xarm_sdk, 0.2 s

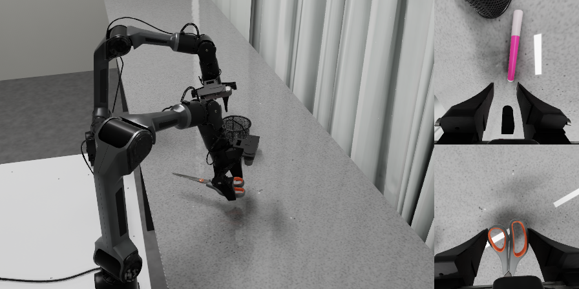R 310 -152 61, 29 -15 -95, -48 -88 -1, 76. L 376 253 57, 20 -6 -98, -95 25 -21, 42. Camera 26 -1061 808, 21 81 -55, 97 -26 0
right.set_servo_cartesian([310.2, -152.4, 61.3, -179.2, -19.0, -29.0])
right.set_gripper_position(648)
left.set_servo_cartesian([376.1, 252.9, 57.4, -168.0, -0.1, -104.9])
left.set_gripper_position(355)

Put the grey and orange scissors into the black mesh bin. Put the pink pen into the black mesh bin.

right.set_servo_cartesian([310.2, -152.3, 61.2, -179.2, -19.1, -29.0])
right.set_gripper_position(300)
left.set_servo_cartesian([372.8, 248.2, 57.5, -168.4, -2.1, -104.9])
left.set_gripper_position(353)
